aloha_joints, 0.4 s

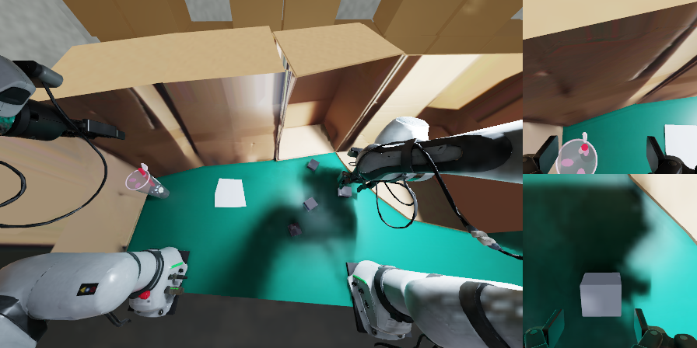R joints -1 -2 7 -155 5 143 10, 355 -369 64, -17 2 -99, -15 -99 1, 74. L joints 3 -64 8 -160 3 123 6, 347 460 392, 48 -1 -88, 0 -100 1, 89. Camera 84 3 708, 45 5 -89, 6 -100 -2
[0.044, -1.118, 0.132, -2.786, 0.059, 2.152, 0.097, 0.99, -0.014, -0.033, 0.114, -2.707, 0.086, 2.498, 0.176, 0.83]

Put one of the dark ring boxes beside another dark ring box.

[0.044, -1.118, 0.132, -2.786, 0.059, 2.152, 0.097, 1.00, -0.015, 0.078, 0.112, -2.695, 0.075, 2.592, 0.177, 0.80]
